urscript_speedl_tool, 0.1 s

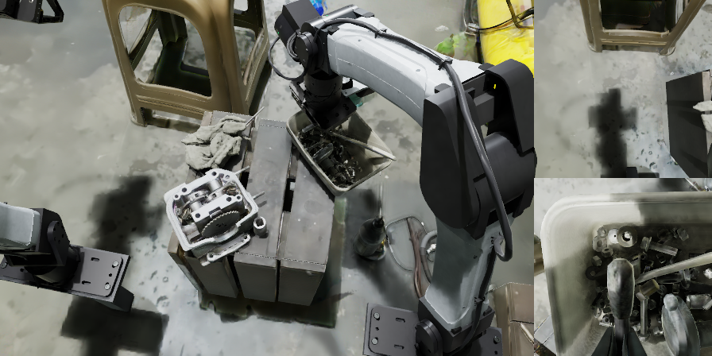R 92 631 436, 9 98 19, 54 11 -84, 7. L -341 411 467, 11 89 44, 98 -2 -21, 98. Camera 720, -1 89 45, 100 1 0

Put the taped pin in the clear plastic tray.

speedl(in_tool([0.010, -0.012, 0.027, 0.00, 0.00, 0.00]), a=5) # right
rq_move(255) # right
speedl(in_tool([0.000, 0.000, 0.000, 0.00, 0.00, 0.00]), a=5) # left
rq_move(0) # left
